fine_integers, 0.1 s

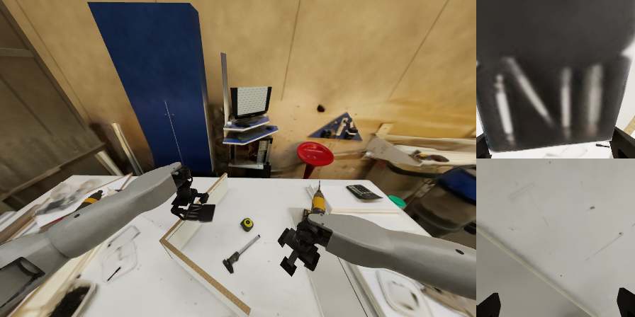R 366 -166 204, 0 1 -100, 71 71 0, 88. L 522 295 261, -13 2 -99, -99 9 14, 87. Base. Camera 153 59 821, 82 0 -58, 0 -100 0
36642,-16581,20408,-12003,-29016,-80,8841,52160,29470,26145,20570,-22569,-1651,8739,0,0,0

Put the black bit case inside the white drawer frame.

36641,-16577,20415,-11994,-29019,-60,8962,52541,26909,25385,20134,-22828,-2020,6023,0,0,-4
